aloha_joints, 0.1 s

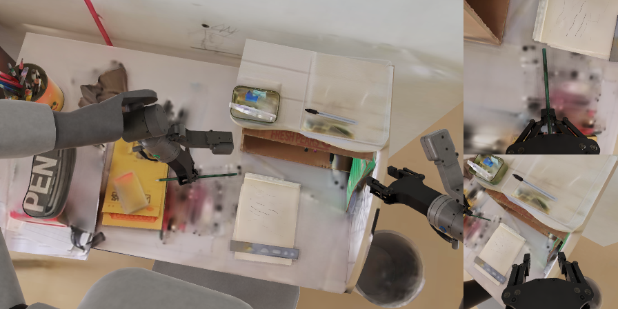R joints -1 37 8 -107 -3 57 72, 412 -240 214, 38 57 -73, 67 -72 -20, 45. L joints -74 46 113 -95 -65 40 -21, 334 131 50, -8 -35 -94, -90 -38 21, 4. Camera 140 -21 1105, 24 8 -97, 30 -95 0
[-1.285, 0.809, 1.972, -1.653, -1.127, 0.705, -0.372, 0.05, -0.009, 0.645, 0.137, -1.870, -0.050, 0.989, 1.250, 0.62]

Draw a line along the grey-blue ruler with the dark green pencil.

[-1.163, 0.926, 1.831, -1.761, -1.384, 0.770, -0.136, 0.00, 0.173, 0.776, -0.173, -1.815, 0.048, 1.071, 1.292, 0.41]
